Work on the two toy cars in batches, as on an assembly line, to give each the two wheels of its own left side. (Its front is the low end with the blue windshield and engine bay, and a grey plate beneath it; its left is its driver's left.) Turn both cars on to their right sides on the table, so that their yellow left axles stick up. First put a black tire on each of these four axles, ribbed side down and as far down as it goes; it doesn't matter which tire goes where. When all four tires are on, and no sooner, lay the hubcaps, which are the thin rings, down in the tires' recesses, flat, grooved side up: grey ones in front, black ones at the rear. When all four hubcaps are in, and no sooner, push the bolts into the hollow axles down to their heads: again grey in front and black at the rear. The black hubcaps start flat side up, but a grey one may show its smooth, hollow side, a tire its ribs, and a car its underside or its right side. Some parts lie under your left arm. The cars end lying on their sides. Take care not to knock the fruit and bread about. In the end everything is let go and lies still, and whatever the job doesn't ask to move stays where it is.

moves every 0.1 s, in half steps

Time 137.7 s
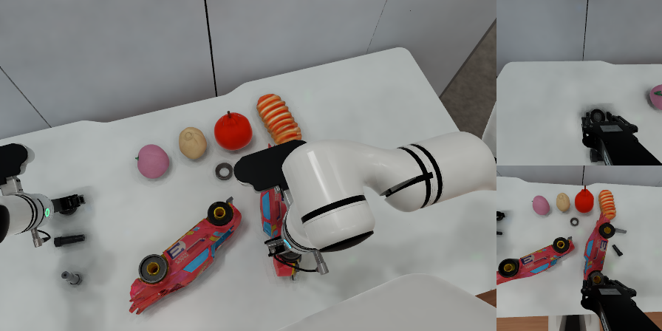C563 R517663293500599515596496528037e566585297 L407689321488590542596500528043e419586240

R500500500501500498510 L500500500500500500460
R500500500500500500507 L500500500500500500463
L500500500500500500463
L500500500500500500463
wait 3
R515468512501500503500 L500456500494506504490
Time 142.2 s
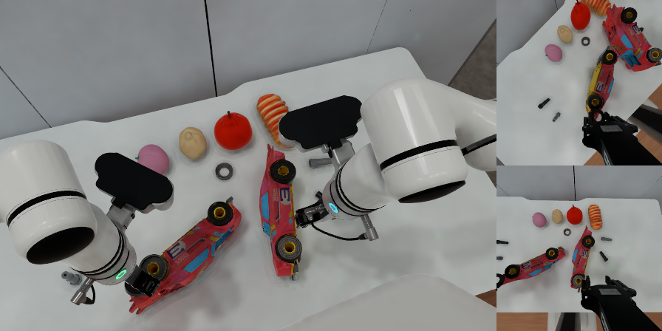C563 R526650300495598517596500528046e580578300 L457658278496600502588504452037e417562250

L507502514
L508502512
L509502510
L508502512
L508502512
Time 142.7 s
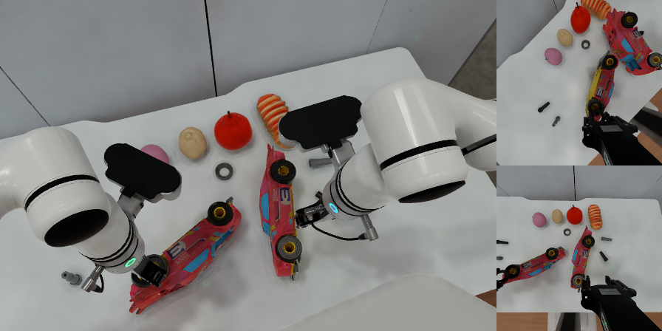C563 R526650300495598517596500528046e580578300 L459659281496600502588504452037e419562253

L506502511
L507502509
L506504511
L506506511
L507506509
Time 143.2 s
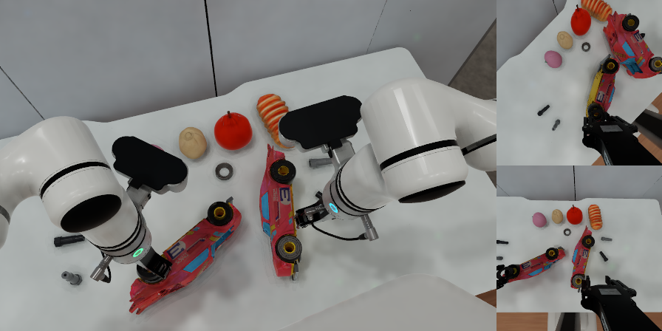C563 R526650300495598517596500528046e580578300 L460660284496600502588504452037e421563255

L505508504
L503512503
L502510505
L502506505
L502504505506500496490
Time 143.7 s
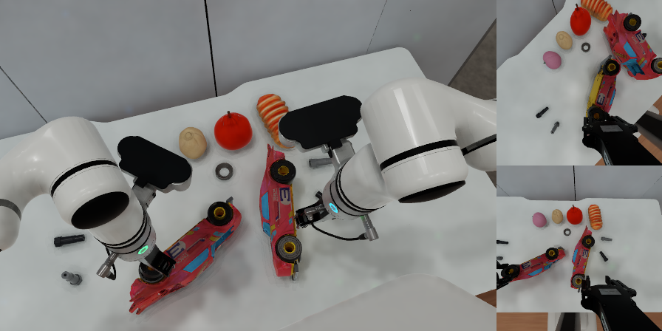C563 R526650300495598517596500528046e580578300 L461661285497600502587504452037e422565254

L502504505511500494490
L497504501517500490490
L496504499522500487490
L493504497521498489490
L491506496519500490490
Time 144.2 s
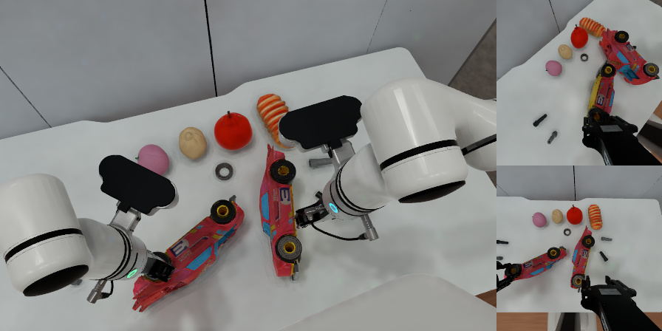C563 R526650300495598517596500528046e580578300 L462662285506598519587504452037e413566245

L491506496514500493490
L491506496508498497490
L495504496514500493490
L495504496522500487490
L492504493514498493490
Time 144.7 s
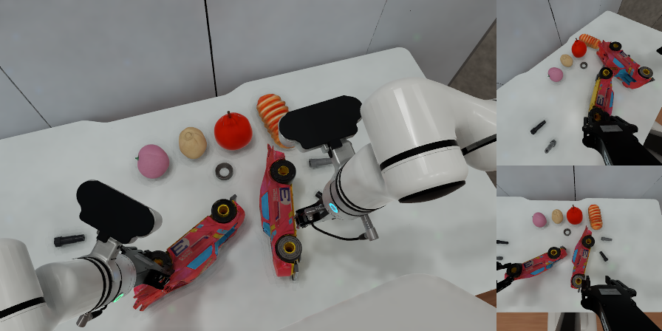C563 R526650300495598517596500528046e580578300 L462663285514593533587504452037e407569233

L492504493
L496502499
L496502499
L496502499
L497502497
L496502499
L496502499
L497500497
L497500497
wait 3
R477500519502496501500 L500500500498500499514
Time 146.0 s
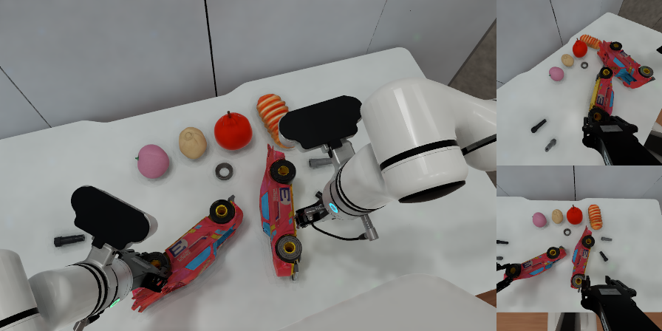C563 R526650301495598517596500529046e579578300 L461663285514593534588504452037e407569231

R456500541506492502500 L500500500498500499510
R443500551509494506500 L500500500500500500507
R465500529506496502500
R465502529504496501500
R453506542506494502500
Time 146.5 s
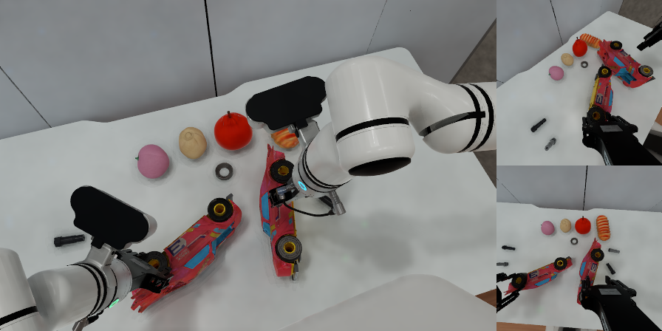C563 R515651311491597521594501535046e574576301 L461663285514593533588504452045e407569231

R446506550509494506500
R466504527505496504500
R467508528504496501500 L499488502498494499500
R456514541506492502500 L497474503496486499500
R445516547509492504500 L496466505496484499500
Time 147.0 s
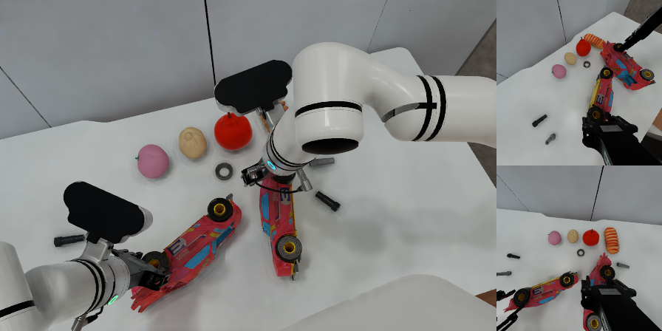C563 R504653321487596526592502540046e568577300 L460660284512594532591502459045e407568232

R466512527506496502500 L497478503498492499500
R467520524504496501500 L497486503496490500500
R460532536506494502500 L497486503494480500500
R453538542509494504500 L498484506494478498500
R472524523506496502500 L501490503496488499500
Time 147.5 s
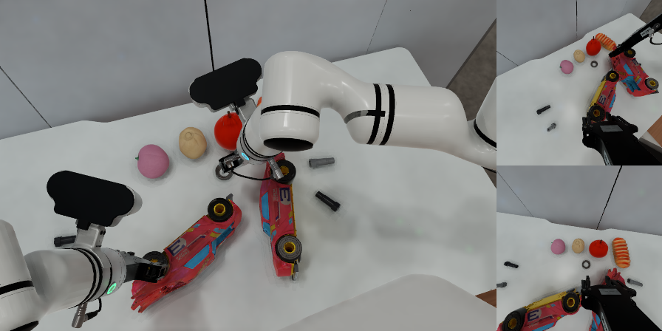C563 R495659330483594531590502544046e561579298 L459657284508596528596500472045e408565235

R478534513504494501500 L499490504496488499500
R475552520507494503500 L496488505494480498500
R475564520507494503500 L496486505494478500500
R485540511 L500490504498488499500
R493536502502496501500 L502492505498490499500
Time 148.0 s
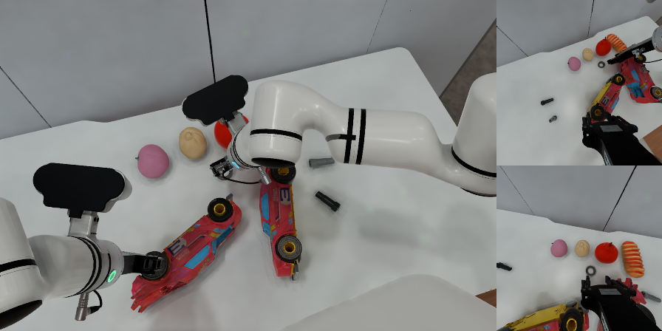C563 R489670334479592534587501549046e558585295 L457655285504597525599499488045e409564238

R497542503504496501500 L499492502498486499500
R500546500504496500500 L499490504498488499500
R500536500 L501492503498492499500
R499528497504498501500 L500494504498492499500
R498522499 L501494503498494499500
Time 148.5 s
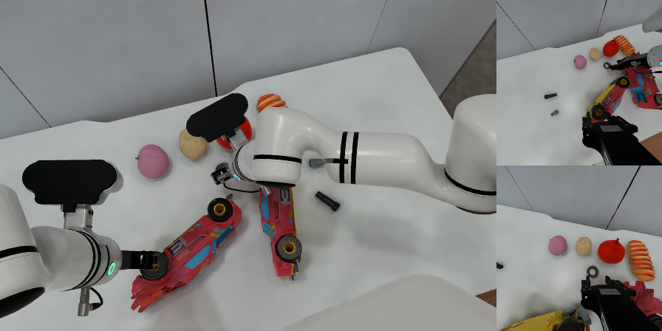C563 R489679335478590537586500551046e557589293 L456653284502597523600499498045e409563240

R499520497502498501500 L503494503
R498514499 L503496503501496498500
R502510501 L498492506498488499500
L492490503496480500500
L493488506496478500500
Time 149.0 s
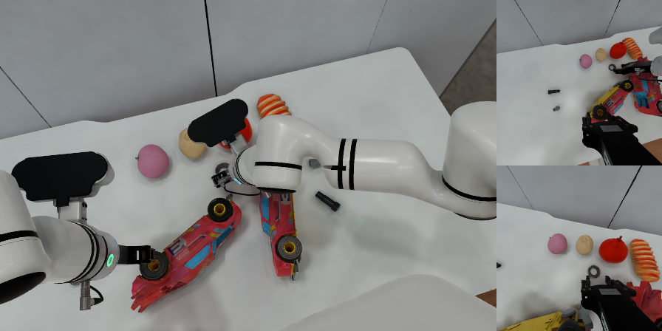C563 R489681335477590538586500552046e557591292 L454652285499598520600499510045e410563241

L499492504498486499500
L505494504
L506498502
L506498502
L506498502
L506498502
L506498502
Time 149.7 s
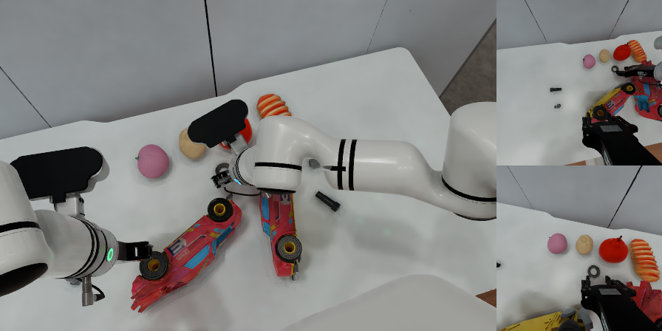C563 R489681335477590538585500552046e557591292 L454651285498598520599499514045e411562242

hold
hold
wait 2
R494510510
R489518517
R485518516
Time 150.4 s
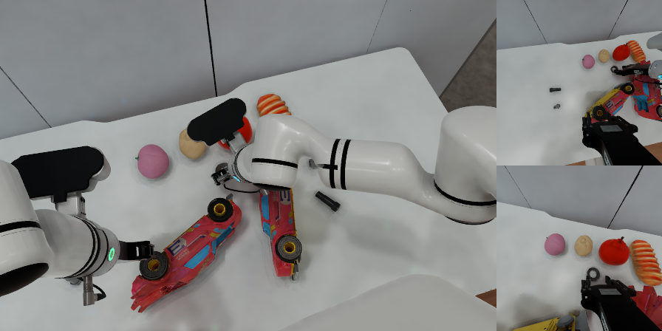C563 R488684338478590538585499552046e555591291 L455651285499598520599498514045e411562242

R485514511
R489510506
R490508503
R492510503
R492512503
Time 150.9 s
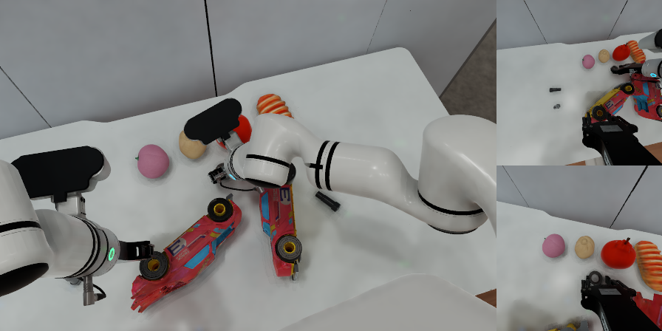C563 R487687340478590538585499552046e550592289 L455651285499598520599498514045e411562242

R492512503
R493510502e486492499
R496504500e493492502
R495496502
R497496501
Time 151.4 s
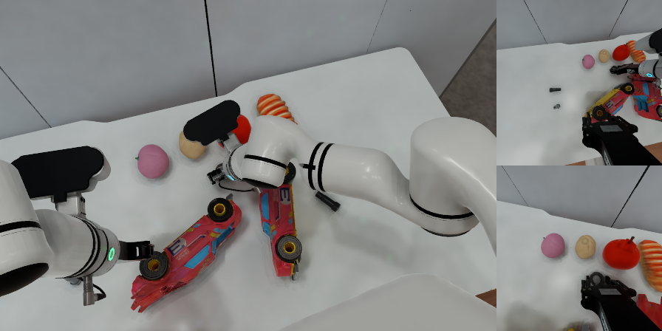C563 R486689340477590538585500552046e548591288 L455651285499598520599498514045e410562241

hold
hold
R497498501500498500460 L513490505506506485500
R499498502500498500460 L526480510512510470500
R500500500500500500464 L520476508509504467500
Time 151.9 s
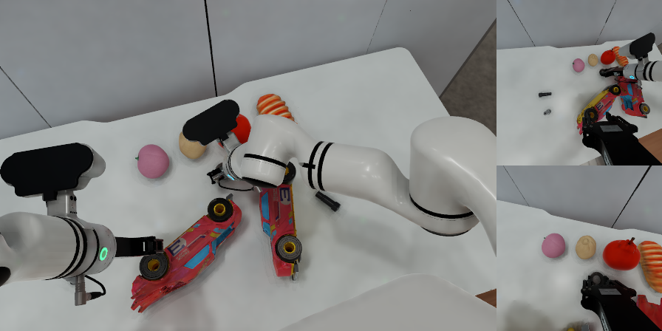C563 R486688340477590538585500552037e549591288 L460647287515596525598483506045e407562235

R500500500500500500464 L523474507507504466500
R500470500496506509464 L525472512507502466500
R498440499493512519490 L523474511505500470500
R507448509497508514490 L514484508502500479500
R511452511496512516490 L519482507505502476500
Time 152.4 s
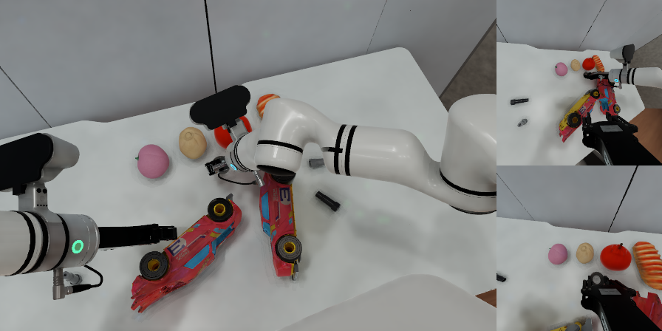C563 R485679340470588536588511546037e557589293 L468640291541586530591458499045e403564224

R506444502488518525490 L530474512509504467500
R506434507487518527490 L532476511508502464500
R510436508485520526490 L531478510508502464500
R507438505485520528490 L531476510510504463500
R507440503485520528490 L529478507510504463500
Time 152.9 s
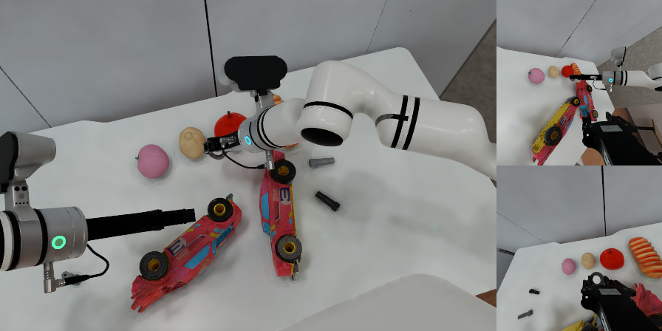C563 R484662340453583531588539527037e572586297 L477632295567566535573433486045e405575216

R507440503483518528490 L531482504510504463500
R506438502481516527490 L531482504512504464500
R506436502479518526490 L528482505514506465500
R507436498479518526490 L528482505514506465500
R509438493480516524490 L527484502514506465500
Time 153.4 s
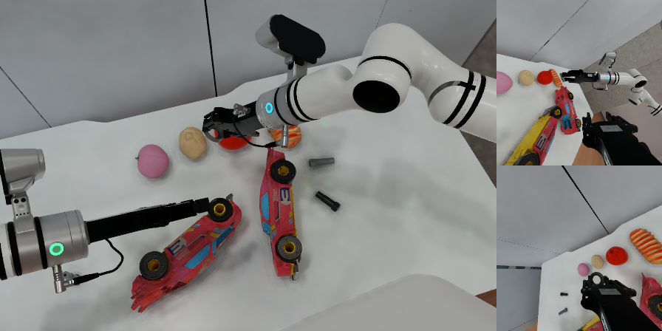C563 R484645339438574525577563505037e584585296 L484626297585536538548417471045e412591213

R511440489478514524490 L527484502516506465500
R511442483477514525490 L526484504516506465500
R513446477475514525490 L527484502516508465500
R517452468474514522490 L535480505517510464500
R519454462474514522490 L542476508517510464500
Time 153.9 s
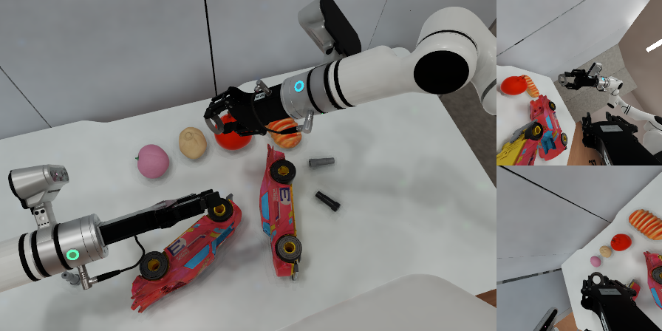C563 R486630333425564518560577480037e595587292 L490622298593503536520413454045e423602220

R522462455474510522490 L531484504510506480500
R524468451472510523490 L515492500502504494500
R525476448472510523490e542536454
R524480445472510521490e540538447
R524488439468508522490
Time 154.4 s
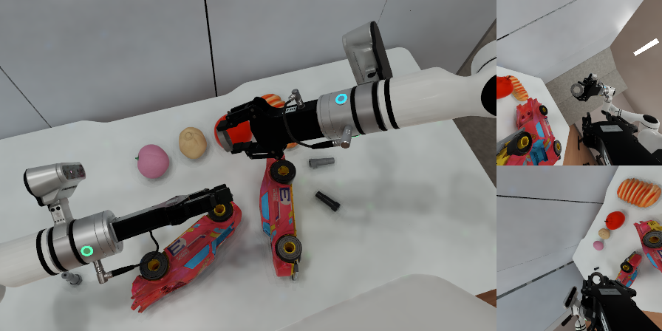C563 R491622319414551511541579455037e605593282 L493620299594496533514414452045e427603224

R522490438468508522490
R516498465480506512490
R512498468485504511490
R514496465482504514490
R515500461480504512490
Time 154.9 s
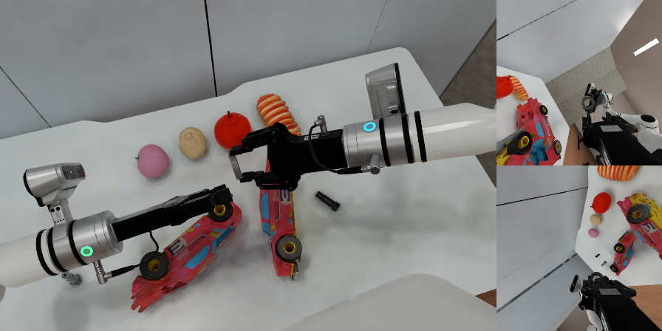C563 R495621308409541506529574439037e611599272 L493620299594496533514414452045e427603224

R508500480489502506490
R507498483489500506490
R507498481489502506490
R509502482489502506490
R507500483491500505490
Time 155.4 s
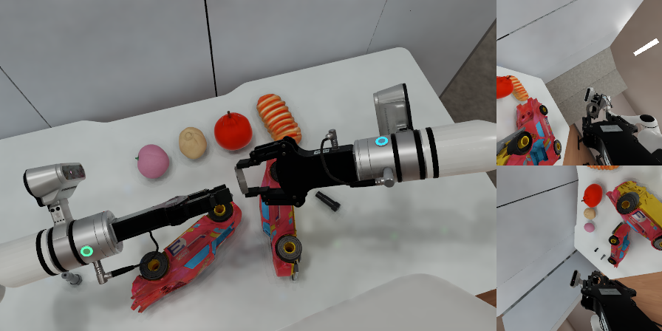C563 R497620303407536503525569432037e613601266 L493620299594496533514414452045e427603224

R505502487491502505490
R505500487491502505490
R506498485491502505490
R504500489494500504490
R502500494
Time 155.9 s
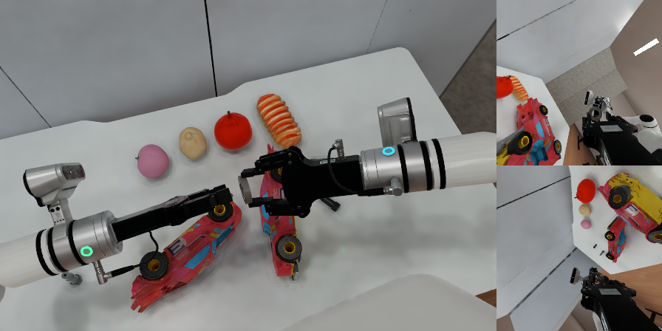C563 R498621300406533501522566428037e614603262 L493620299594496533514414452045e427604224

hold
hold
hold
L507500503500498500500
L515500506
L517502505499496502500
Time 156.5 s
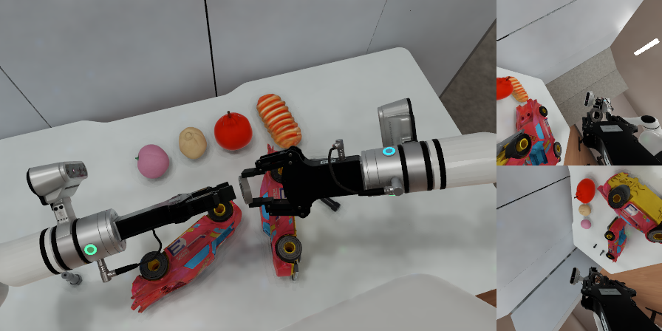C563 R498620300406533501522566428037e614603262 L494620300594497534515414451045e427604224

L514502503
L512504503
L516502504
L518500503
L512500503
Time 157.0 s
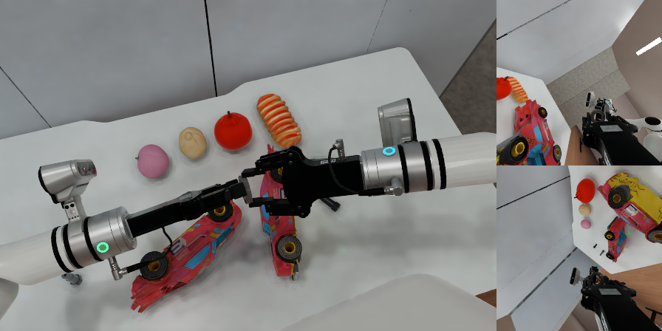C563 R498620300406533501522566428037e614603262 L497620301593498535516414452045e428605222

L506502500
hold
hold
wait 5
L500500500500500500460
L500500500500500500460
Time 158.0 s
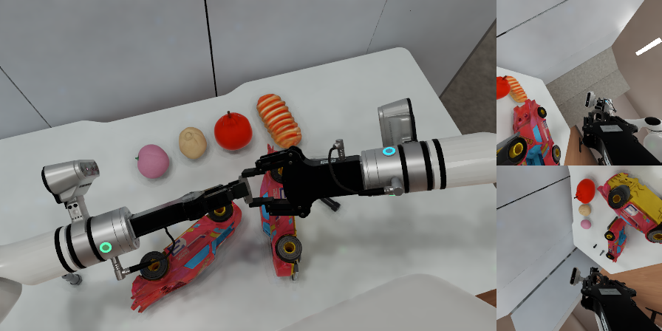C563 R498621300406533501522566428037e614603262 L498620301594497535516414452037e428605222

L498502499500500500463
L498502499500500500463
L500500500500500500463
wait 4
R500500500500500500514
R500500500500500500514
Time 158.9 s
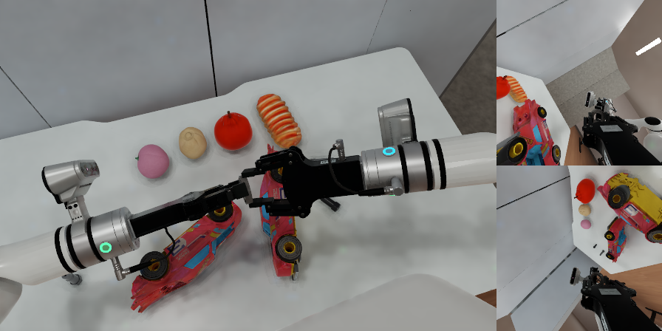C563 R498621300406533501522566428042e614603262 L498620301594497535516414452037e428605222

R500500500500500500511
hold
hold
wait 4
R524504505507500492500 L481518495500494515490
R549506511515498484500 L462536492503490529490
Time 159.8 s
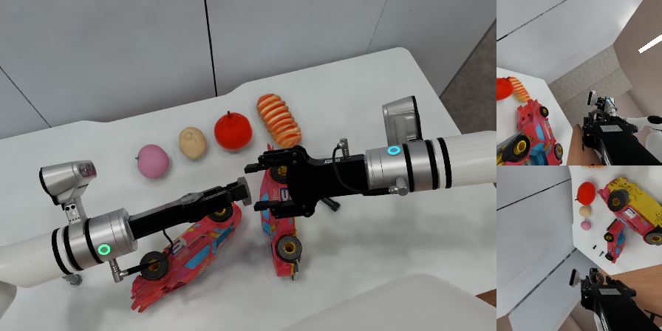C563 R501621301407536502524567430049e615601262 L496622300593503537522416451037e426604220

R556512516521496478500 L463544496502488537490
R548518515523494475500 L478538500500488539490
R542520514524492473500 L485532500500490539490
R541518516525490473500 L484532502497492540490
R540518518525488473500 L484530502497496540490
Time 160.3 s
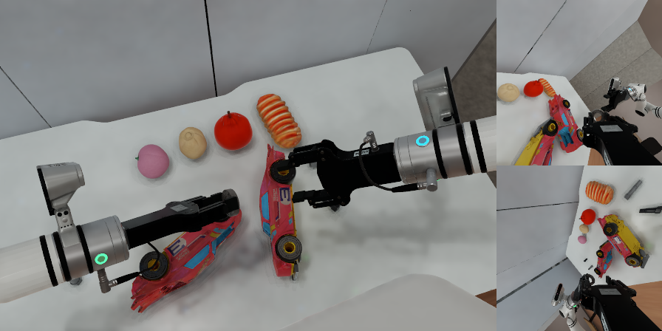C563 R513625305417555506544572447049e621591266 L492630300583534544552427456037e418599211

R540518518524488473500 L484530502499496540490
R540518518522488472500 L485530505504498540490
R540518518522488472500 L485530505504500540490
R538520517522486472500 L486532503504500540490
R538520517519484473500 L486530503505502541490
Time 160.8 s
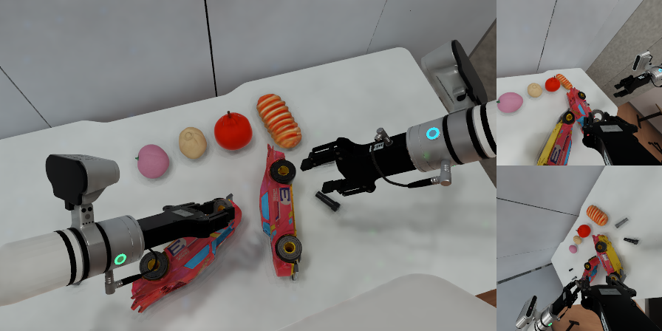C563 R523631309431572509566567467049e623582272 L490639299566560545575449458037e411589215

R540520518519484473500 L484532502505502541490
R539520520519484473500 L483532504507504542490
R538520517517484472500 L482536502510506540490
R539518520515484472500 L483536500510506540490
R536516518515484474500 L487536495506504535490
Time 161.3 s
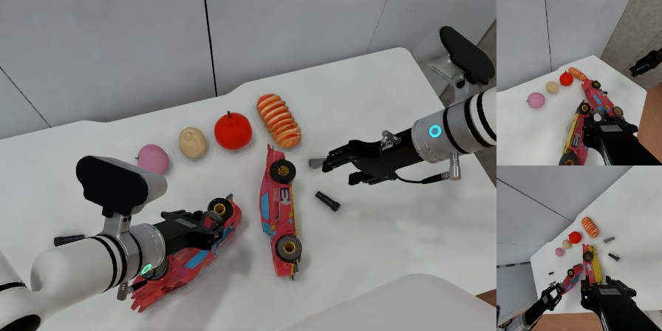C563 R534636313449585512584552487049e622575278 L484649298542578547587480455037e411586223

R528512515511486478500 L492528499506504528490
R523510511509488482500 L494524498505502521490
R513506510506494490500 L500512500504502512490
R510506506504494491500 L500510500503502510490
R511506504504492491500 L496512499502502512490
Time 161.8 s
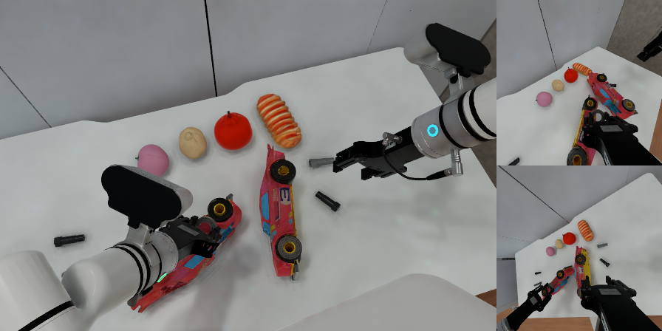C563 R538639316459590514591542497049e619571282 L482654298529582549589496454037e415590227

R512504509504494491500 L499514497501502513490
R514506508504494491500 L498512499502502512490
R514506508504494491500 L500510500502502512490
R512506507504494491500 L498512499500502511490
R507504505504496495500 L504506501500502506490
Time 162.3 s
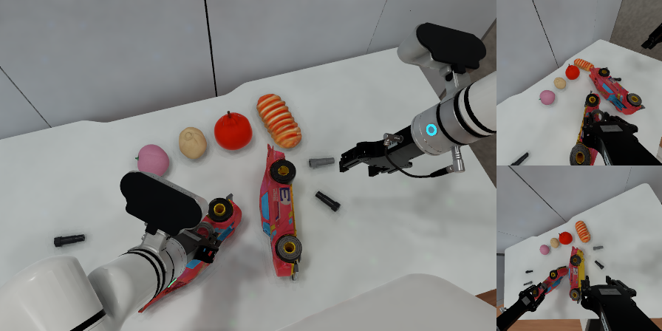C563 R541640317465593514594535503049e618570284 L481658297521585549588505453037e418592231

R503500503
hold
hold
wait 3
L502500505
L505502510
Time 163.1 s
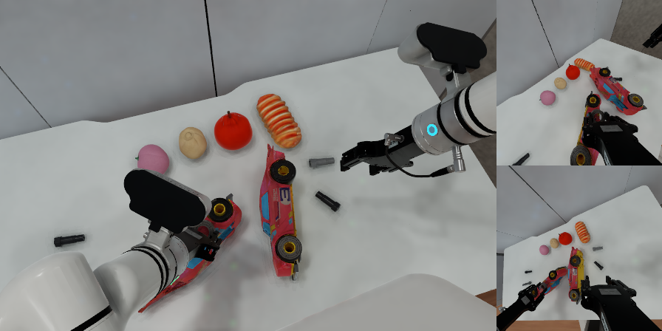C563 R542640317466593515594534503049e618570284 L481658298520585549588506453037e419592232

L508500512
L509500514
L507500514
L508500512
L510498513
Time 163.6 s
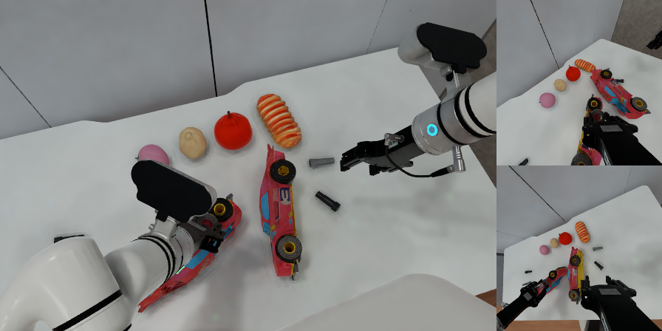C563 R542640317466593515594534503049e618570284 L483658301520585549588506453037e420592235

L509498514501502498490
L509500514
L507500514
L510498513
L509498514
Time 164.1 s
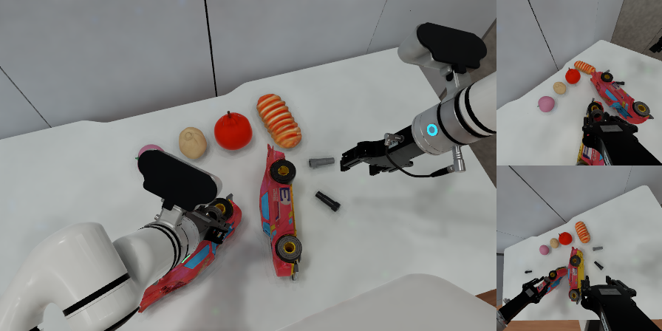C563 R542640317466593515594534503049e618570284 L484659305521585549588506453037e422592238

L509500514
L509500514499502497490
L510500513
L508500512
L508502512
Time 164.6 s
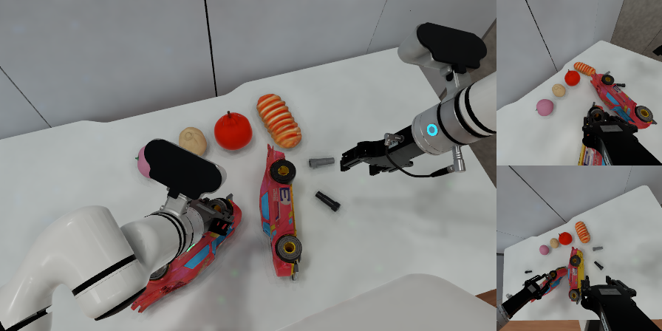C563 R542640317466593515594534503049e618570284 L486659308522585548588505452037e423592240

L510502513
L508502512
L506504507
L503508503
L499508497
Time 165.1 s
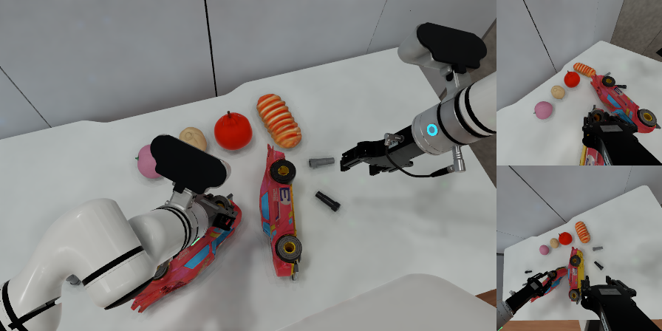C563 R542640317466593515594534503049e618570284 L487660310522585548587505452037e425592242

L498506495
L497506490494498504490
L495508490489498506490
L501506496482500508490
L501504503476500512490
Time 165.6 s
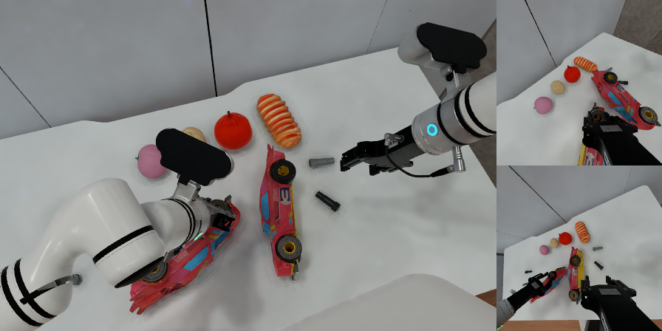C563 R542640317466593515594534503049e618570284 L486662309517590540588504453037e428590247

L504504501478500513490
L506502500480502512490
L506502502486502507490
L506502502492500503490
L506504502487500506490
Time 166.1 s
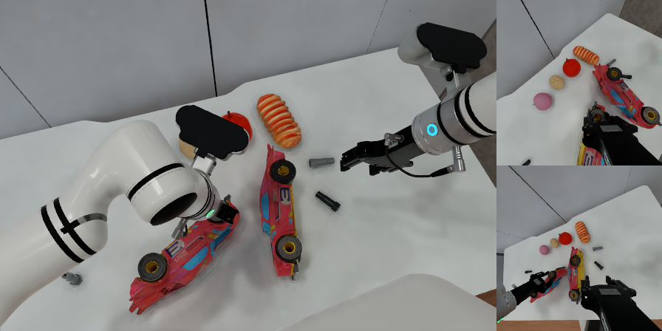C563 R542640317466593515594534503049e618570284 L486663309510596526588504452037e435585257

L504504500479500511490
L500500500500500500490
L500500500500500500490
L492504499493498502490
hold
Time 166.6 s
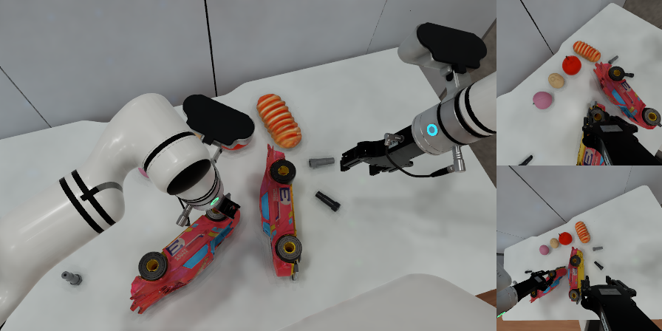C563 R542640317466593515594534503049e618570284 L486663310507598521588504452037e440582260

L500502496
hold
hold
L499500497499500502514
L499500497499500502512
L498500499500500500510
